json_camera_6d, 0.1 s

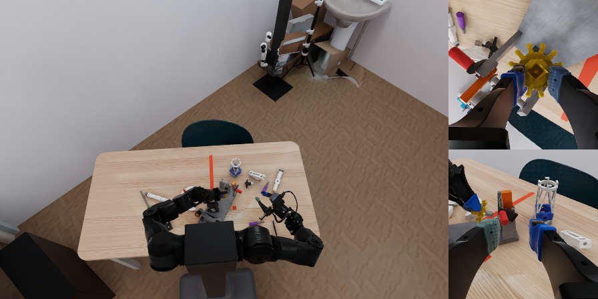R 165 213 1217, -70 -50 50, 70 -62 36, 31. L -24 225 1314, 53 13 84, -83 27 48, 24. Camera 1334, -1 -51 -86
{"right": {"position": [0.165, 0.213, 1.217], "rotation": [-0.137, -0.602, -0.786, 0.697, -0.623, 0.356], "gripper": 0.031}, "left": {"position": [-0.024, 0.225, 1.314], "rotation": [0.165, 0.954, -0.251, -0.834, 0.271, 0.481], "gripper": 0.024}}

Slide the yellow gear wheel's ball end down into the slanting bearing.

{"right": {"position": [0.165, 0.213, 1.217], "rotation": [-0.137, -0.602, -0.786, 0.698, -0.622, 0.355], "gripper": 0.031}, "left": {"position": [-0.015, 0.222, 1.311], "rotation": [0.142, 0.960, -0.243, -0.828, 0.249, 0.502], "gripper": 0.000}}
